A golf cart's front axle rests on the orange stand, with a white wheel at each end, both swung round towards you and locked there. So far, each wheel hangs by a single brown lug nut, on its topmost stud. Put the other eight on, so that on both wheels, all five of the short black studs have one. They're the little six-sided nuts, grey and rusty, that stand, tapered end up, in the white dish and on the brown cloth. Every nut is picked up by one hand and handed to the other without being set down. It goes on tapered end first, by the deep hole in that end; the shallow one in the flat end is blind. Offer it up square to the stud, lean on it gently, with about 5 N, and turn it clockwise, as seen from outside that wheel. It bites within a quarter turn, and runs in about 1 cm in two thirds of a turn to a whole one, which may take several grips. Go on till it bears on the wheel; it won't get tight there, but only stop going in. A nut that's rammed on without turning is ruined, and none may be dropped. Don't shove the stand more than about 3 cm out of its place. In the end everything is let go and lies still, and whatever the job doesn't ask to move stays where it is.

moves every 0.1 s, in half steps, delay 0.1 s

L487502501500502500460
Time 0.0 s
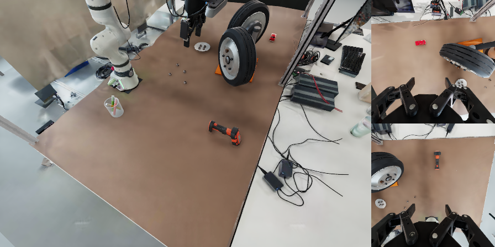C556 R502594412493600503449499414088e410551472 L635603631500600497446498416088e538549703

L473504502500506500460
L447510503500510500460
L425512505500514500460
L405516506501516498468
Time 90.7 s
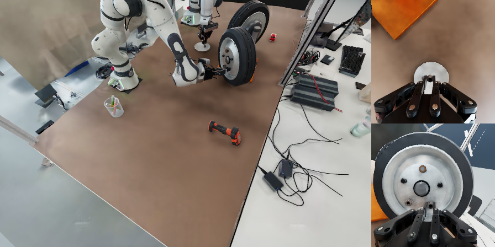C556 R564671471596500529525452416020e440568465 L532699592500600500413500451021e523554679

R506500500500498500522
R500506500497498501513
R494510500
R492512499
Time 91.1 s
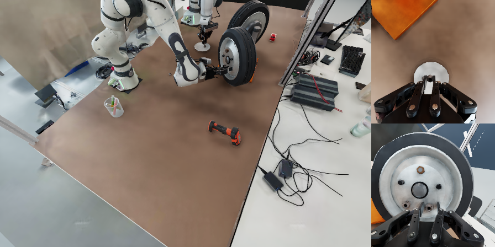C556 R565670471596499530525453416042e440569465 L532699592500600500413500451021e523554679

R493508497
R495504496
R495500496
R495498496
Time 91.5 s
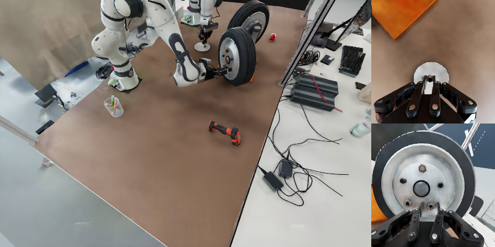C556 R565672472595500530527453416042e440569465 L532699592500600500413500451021e523554679

R497498497
R496498499
R490498498 L496490500492498510490
R483498495 L491480501484498518490
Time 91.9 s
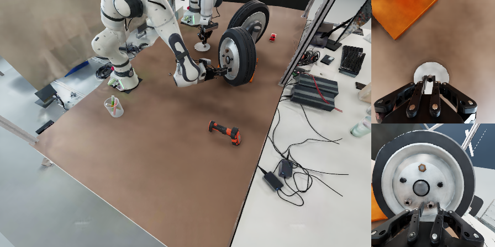C556 R565672471595500530526452416042e440569465 L532699592500600500413500451021e523554680

R471498493 L488464504476498529490
R459496490e474486479 L487450510470496533490
R454492491e470484477 L485430511466494538490
R456486491 L480418512466494538490
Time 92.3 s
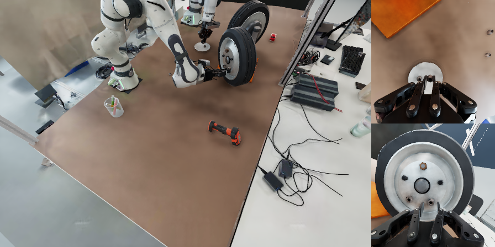C556 R563673470595501530527452417042e440569464 L530696591485598488416480450021e524553684

R467484498455500482500 L476408506465494540490
R478482506411498469500 L474404500467492541490
R486480514375498457500 L469404496468492543490
R488480515360498451500 L467402491468490543490
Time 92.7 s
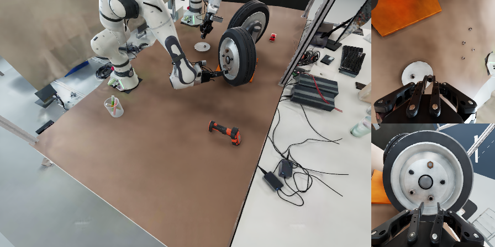C556 R559674467595502530523430432042e438568462 L528685590467589469426455450021e523549693

R489480513358498450500 L467402485468488543490
R489482511395500461500 L474426490477494532490
R490482509391500459500 L475426488477492532490
R491480505382502455500 L473424481473490535490
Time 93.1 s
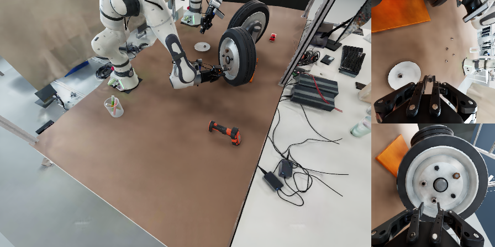C556 R559674469595502531506401491042e438568465 L525674588455576454439436453021e522547700

R491480505363502450500 L472416474469486541490
R491480505361502449500 L473412466466484542490
R493480506395504461500 L482432476475490531490
R494478504394504458500 L481430473473488530490
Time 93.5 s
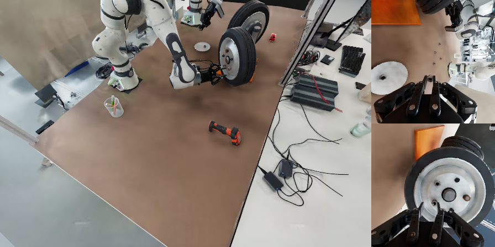C556 R559674469595503532484417554042e439567468 L522665584447560440456420459021e522547703

R492478503384504456500 L478428463469486531490
R493480502367502450500 L475422454463482535490
R490480503357502448500 L477430450460482536490
R492480503353502446500 L478438446458482535490
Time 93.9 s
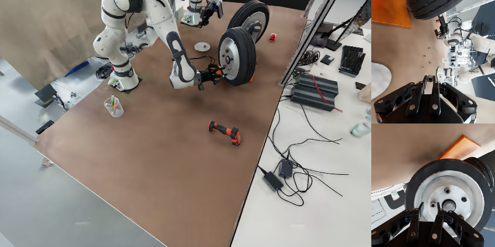C556 R559674469595503532470470591042e440567470 L519657578446542427473409468021e522547704

R478480502389498454500 L483454450456482534490
R465480501423492465500 L488470450455484532490
R441478507446486472500 L493482458459486529490
R421476516456478476500 L497490464462488526490
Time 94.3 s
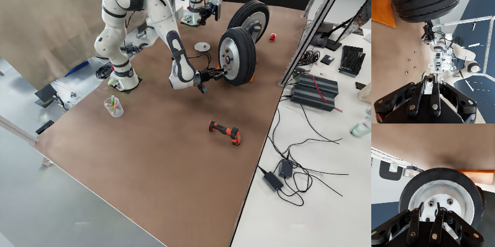C556 R557673469594503534467530590042e440567473 L516650572450517415491401486021e523548700

R411468536462476476500 L500494474474494518490
R408460554468476479500 L503492482483498510490
R417458562473480481500 L503488486489500506490
R421454574478482480500 L503482488491500505490
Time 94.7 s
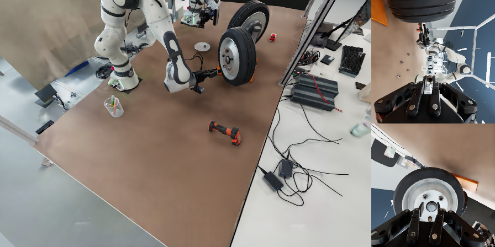C556 R546673472589503545460552576042e438565472 L516651570453504412498400496021e526549693

R425452582480482481500 L503480488492502503490
R426450589480482481500 L500482489494502504490
R440456571485488483500 L500486489495502502490
R443454572488488482500 L499492491
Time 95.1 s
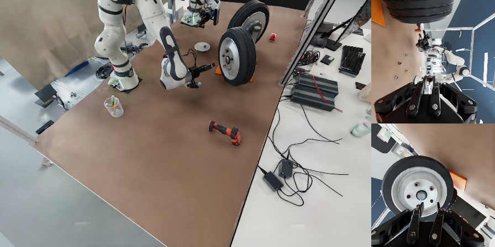C556 R537670482585503553458564564042e433561474 L516649569453501412499400499021e526550692

R444454577486486481500 L497498492
R440454586482484480500 L495502496
R450458571487486484500 L496504499
R453456576488486482500 L497504501
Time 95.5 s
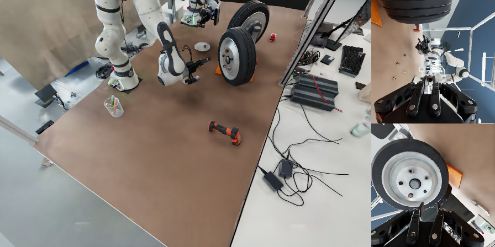C556 R531667492581503559458573554042e428558476 L516648568453500412500400500021e527550692

R453456580486486481500
R451456592485484479500
R458460580488486482500
R459460583488486482500
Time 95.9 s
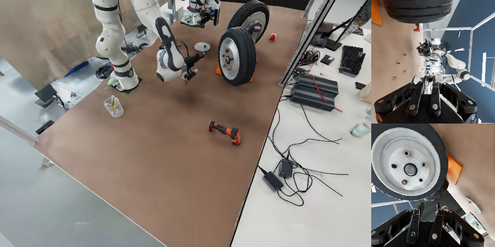C556 R526663502576502565461581544042e424555479 L516649568453500412500400500021e527550691

R460462585486486481500
R457462593484484481500
R463468578486488486500
R464468580487488484500
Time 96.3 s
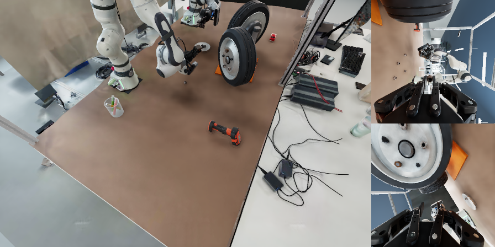C556 R521660514571500570466588534042e420553481 L516649568453500412500400500021e527550691

R467466584486486481500
R466464592482486480500
R472470575487488484500
R475470580487488484500
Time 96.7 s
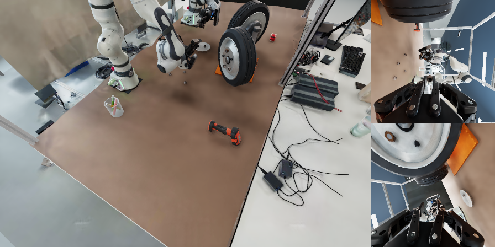C556 R518657526565501576472593523042e417552483 L516649568453500412500400500021e527550691

R478468584487488480500
R477468592485488479500
R482472577490492483500
R490472580490492481500
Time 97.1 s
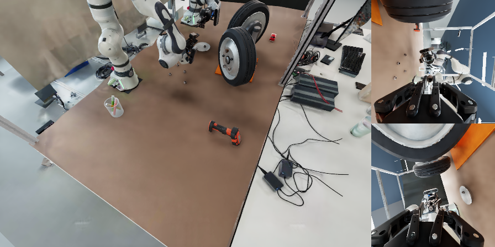C556 R514654537558501581480597514042e414551486 L516649568453500412500400500021e527550691

R495472582489490478500
R498472592486488475500
R504476571490492483500
R510478568491492484500
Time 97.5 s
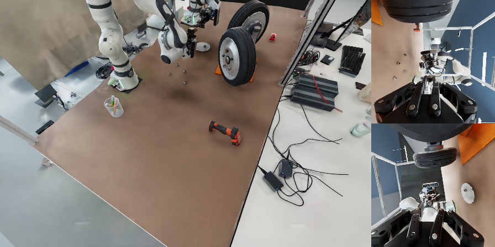C556 R512652549552501585489599505042e413550488 L516649568453500412500400500021e527550691

R514480562493494484500
R515482560495494485500
R515486555496496488500
R519492550498500493500
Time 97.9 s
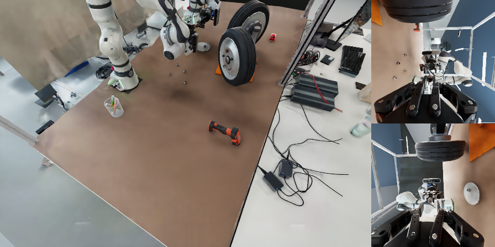C556 R512650557547501588498600500042e413550490 L516649568453500412500400500021e527550691

R520496542
R519498538
R519498533
R520498531
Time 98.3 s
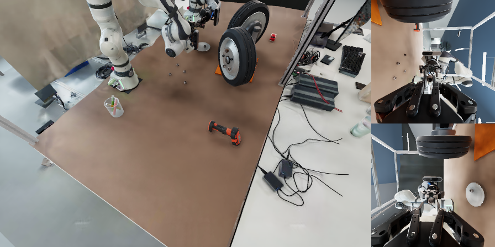C556 R513649562546501589500600498042e413550491 L516649568453500412500400500021e527550692

R518498526
R519498527
R519498529
R518500524
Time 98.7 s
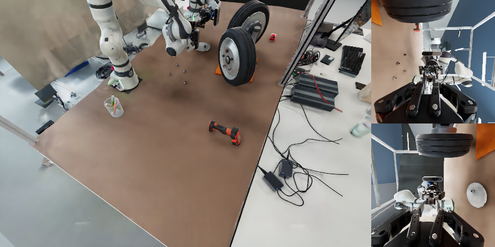C556 R514649564546501589500600498042e414551492 L516649568453500412500400500021e527550692

R515500521
R513500516
R512500513
R510498513
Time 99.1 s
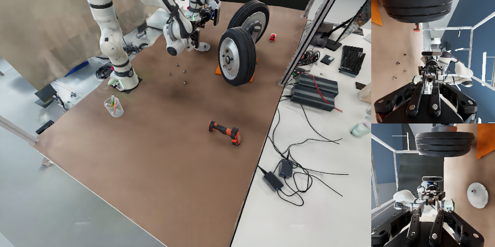C556 R515649565546501589500600499042e415551492 L516649568453500412500400500021e527550692

R508500512
R505500509
R503500503
hold
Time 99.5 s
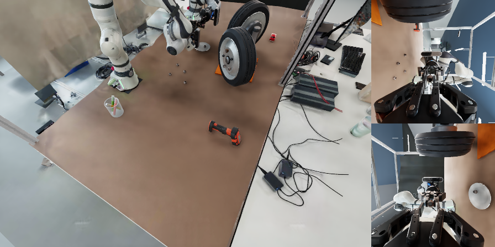C556 R516649567548500588500600500042e416551493 L516649568453500412500400500021e527550692

hold
hold
hold
R501498498500500500481
R501498496500500500481
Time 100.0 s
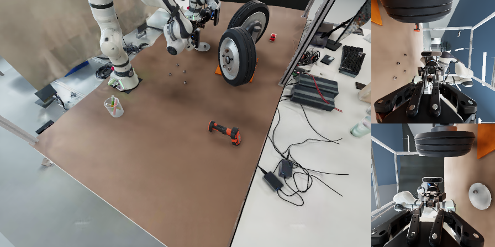C556 R516649567548500588500600500040e416551493 L516649568453500412500400500021e527550692

R506498502500500500485
R508498507500500500495
R506500507
R503502508
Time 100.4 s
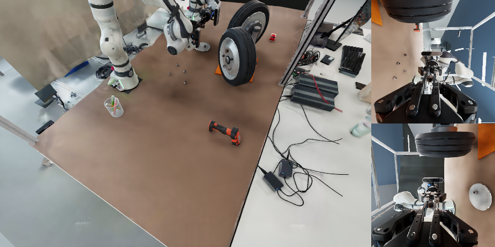C556 R517648567548500588500600500023e416551493 L516649568453500412500400500021e527550692

R502502507
R500502506
R499502504500498500477
R497502501500498500477
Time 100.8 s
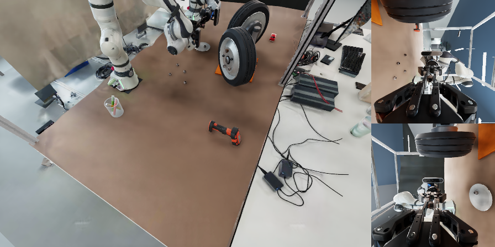C556 R517648567548500588500600500022e416552493 L516649568453500412500400500021e527550692

R497500501500498500480
R497500501500498500480
R497500501500498500480
hold
L498500499500500500519
L498500499500500500519
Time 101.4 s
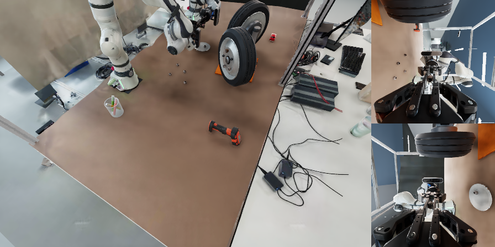C556 R517648567548500588500600500020e416552493 L516649568453500412500400500021e527550692

L498500499500500500519
L498500499500500500512
hold
hold
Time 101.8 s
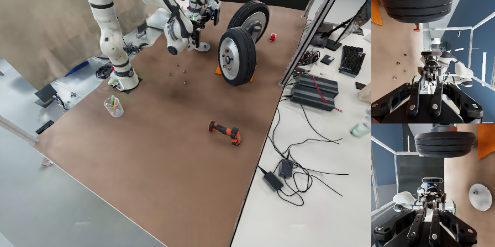C556 R517649567548500588500600500020e416552493 L516649568453500412500400500040e527550692

hold
hold
hold
hold
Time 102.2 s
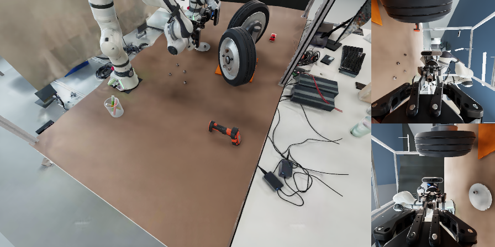C556 R517649568547501588500600499020e416552493 L516649568452500412500400500040e527550692

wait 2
R496500488 L504500506
R491500475 L508500512
R487500452497506492490 L516502526512502503494
R483498429493512484490 L522504537523504503494
R481498406489516474490 L532508549533508502495
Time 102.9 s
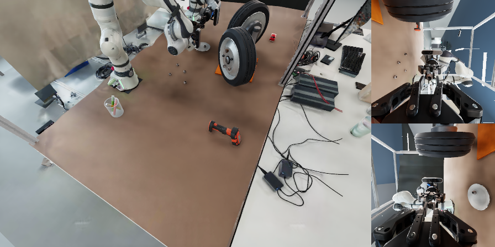C556 R517650566548502588501600498020e416551492 L516649569452502413501400497036e526549693

R477492394485520468490 L538508556540508501500
R477486407488518471490 L534504550535506499500
R479484406486516471490 L532510549535504499500
R482484405486516471490 L529518552535504499500
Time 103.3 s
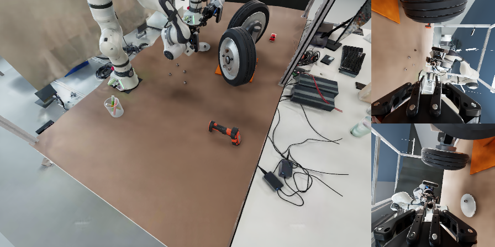C556 R517652553555502584512599489020e414551490 L520651576447517417501402479034e524548701

R485484402486516471490 L529524552535506499500
R489486397483518472490 L531530551538506498500
R492488396481518471490 L534534550538504496500
R494486401481518471490 L532536545536504495500
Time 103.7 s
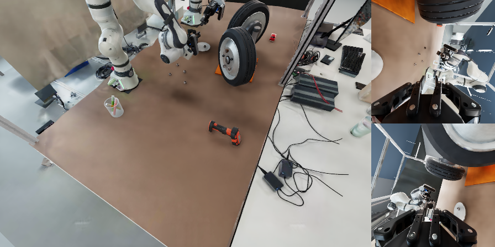C556 R518652539561502579523595479020e412550487 L523654583444532423500408462034e523547706

R499486400481518471490 L529540541536502495500
R501486399481518471490 L528544539537502493500
R502488404481516471490 L526546536537502493500
R506490403481516473490 L526550532536502491500
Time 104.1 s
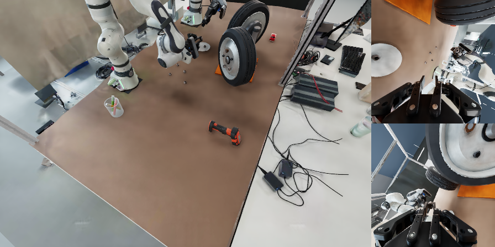C556 R521652525568502573532589467020e411550484 L527660590444547432496416445034e522546708

R509492402479516472490 L526552526536500491500
R511494407478516474490 L524552520534500490500
R520496407478516474490 L520556514535498488500
R526498407478516474490 L520560510537498487500
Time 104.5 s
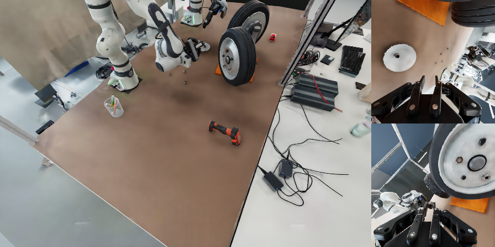C556 R523652511574502567539580455020e411550482 L529667595446561442493428431034e522546708

R532500409478516474490 L519562506536498486500
R536502409475516475490 L519566501536496484500
R541504408475516475490 L518572498534494484500
R542504411475516477490 L514572497534494484500
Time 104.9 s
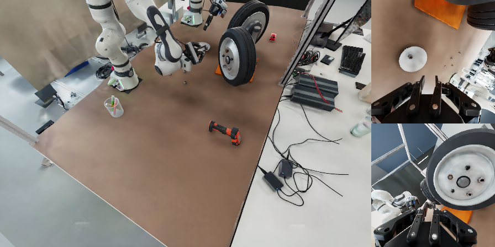C556 R528652499579502561542570443020e413551479 L532675599452574453490442419034e522547706

R548504411475516477490 L512574496533492483500
R552504411473518476490 L510574496533492481500
R555504414474518479490 L507572492531490480500
R564504415472520478490 L506572491531488480500
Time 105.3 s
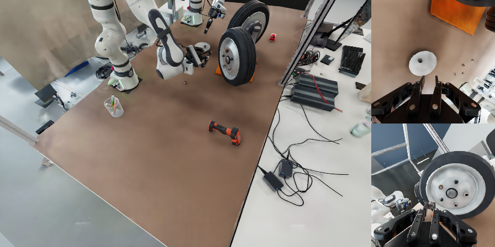C556 R534653487583502556544558431020e417552477 L533684601461585464489457410034e522547701

R572504417472522478490 L504574489530488479500
R569506424473520481490 L504570489527488481500
R570508437471520482490 L503566488527486481500
R566510449472520485490 L503560488524486482500
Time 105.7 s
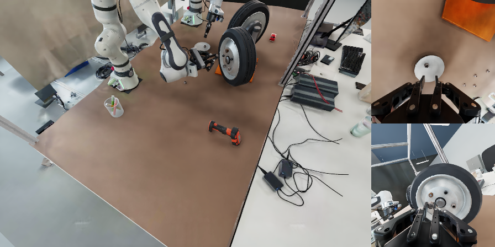C556 R543653477587500549544544422020e422555476 L534692602473593475491472404034e523549695

R560508457473520487490 L501552486522486483500
R549508470478518489490 L501544486519488486500
R543506483478518491490 L503538486518488488500
R537506489478516491490 L507534488516488487500
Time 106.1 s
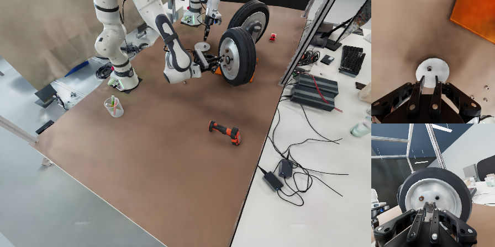C556 R550654471590500543541532415020e426557475 L534698602483597484496484401034e524550690

R533506492477516493490 L506532490516490487500
R531504493479516494490 L506530490516490487500
R529504492481516493490 L504530491515490489500
R526504493478518491490 L503530493519488486500
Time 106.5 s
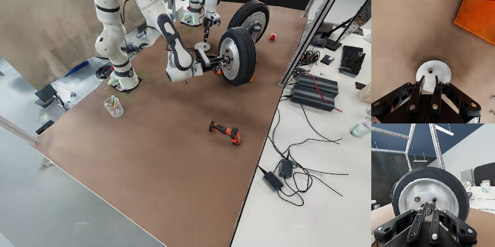C556 R554654471592500539538522410020e428557476 L534700602491599490501490400034e524551687

R524506494473520492490 L504530495524484484500
R517506494479518494490 L504524495520488487500
R513504494484512496490 L505520493514494493500
R507504492490510498490 L507518494510498497500
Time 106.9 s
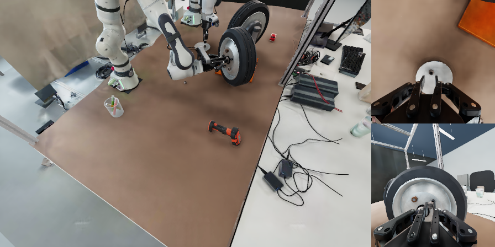C556 R557654472594499534533512407020e429558478 L534702601499600496507497400034e524552684

R505504487494508500490 L509518499507500498500
R505504487496508500490 L510516502507500498500
R504504489496508500490 L508516501507500498500
R503502493497506501490 L505514498507502498500
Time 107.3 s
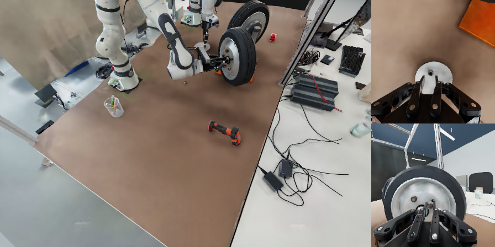C556 R557654471595499532532510406020e429558478 L535702601499600498508498400034e524553683

L501510496
L500506496
hold
hold
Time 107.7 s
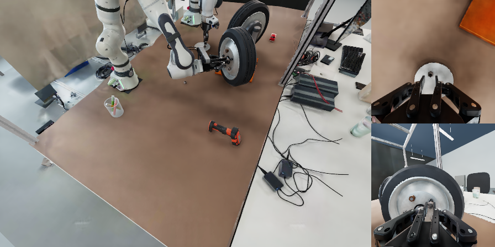C556 R557655470595500530530509405020e429558478 L535704601500600501507501400034e524554681

L501496503
L501496503
L501496503
L499496504
L499496504
L499496504
L499496504
L499496504
L499496504
L499496504
L499498504
L499498504
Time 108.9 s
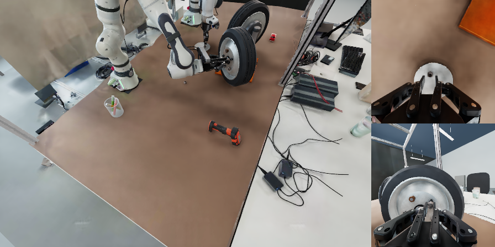C556 R558654470595500530530509405020e428558478 L535704600500600501507501400034e524554681

L499500504
L499500504
hold
hold
